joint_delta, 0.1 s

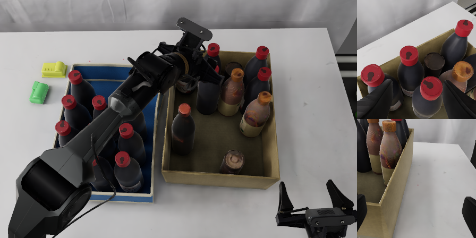R joints 4 2 1 -5 19 4, 180 -294 166, 97 2 -26, 3 -100 2, 100. L joints -36 121 -115 -2 38 1, 474 -74 249, 62 -47 -63, -61 -79 0, 54. Camera -3 0 865, 46 -2 -89, -2 -100 1

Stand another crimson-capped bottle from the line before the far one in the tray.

R500500500500500500501 L489530472501541505501
